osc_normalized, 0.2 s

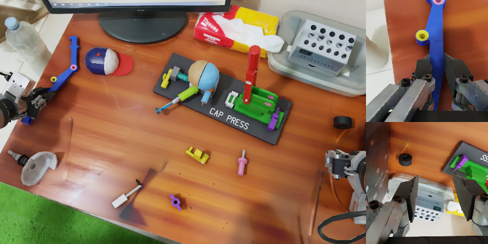R 461 -224 227, 41 2 -91, -30 95 -11, 38. L 463 440 16, 67 -13 -74, -24 -97 -5, 16. Camera 240 4 842, 29 10 -95, 32 -95 0

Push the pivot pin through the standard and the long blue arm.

[0.000, 0.000, 0.000, 0.000, 0.000, 0.000, 0.15, -0.007, -0.009, 0.077, 0.000, 0.004, 0.003, 1.00]
